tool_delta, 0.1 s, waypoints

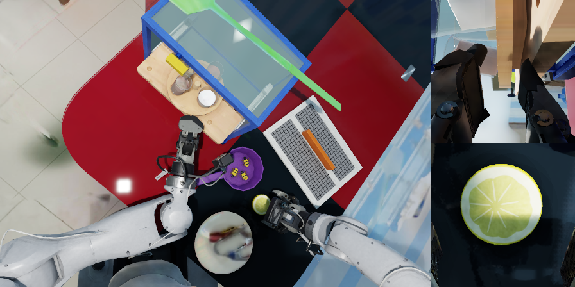R 357 809 -108, -47 85 24, 44 0 90, 92. L 93 700 135, 14 -1 99, 0 100 1, 21. Camera 846, 22 97 11, 97 -22 0

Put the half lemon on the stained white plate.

R501499525501500501496 L474509497500530500497
